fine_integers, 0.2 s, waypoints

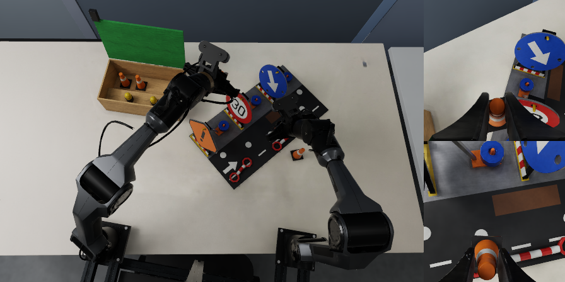R 377 -241 109, 37 18 -91, 48 -88 2, 19. L 466 -36 261, 62 -40 -68, -51 -86 5, 15. Camera 43 -14 970, 30 0 -95, 4 -100 1
37725,-24078,10949,-28925,-7436,-6355,1928,46610,-3617,26120,25793,-6709,11113,1524

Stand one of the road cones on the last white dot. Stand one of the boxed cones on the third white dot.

41946,-26358,14064,-29018,-7493,-6395,0,44580,-8310,26224,25987,-6513,11143,0
